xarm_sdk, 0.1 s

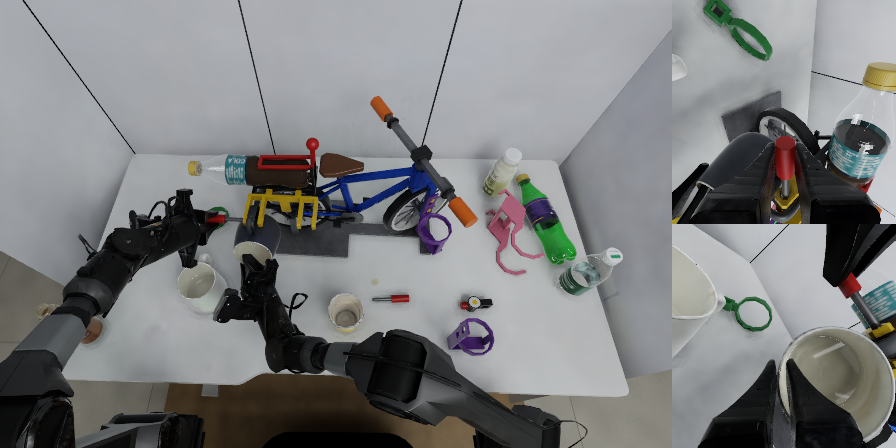R 321 198 114, 86 48 -15, 40 -46 79, 8. L 373 260 200, 68 -28 -68, 70 -3 72, 16. Camera 1 -6 850, 49 2 -87, 3 -100 -1
right.set_servo_cartesian([320.8, 197.9, 113.5, 101.1, -36.2, 112.7])
right.set_gripper_position(68)
left.set_servo_cartesian([372.8, 259.7, 199.7, 133.3, 10.1, 77.1])
left.set_gripper_position(134)

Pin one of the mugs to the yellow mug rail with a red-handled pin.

right.set_servo_cartesian([320.6, 197.9, 113.6, 101.1, -36.2, 112.8])
right.set_gripper_position(0)
left.set_servo_cartesian([372.0, 251.9, 199.5, 133.3, 10.3, 77.0])
left.set_gripper_position(3)
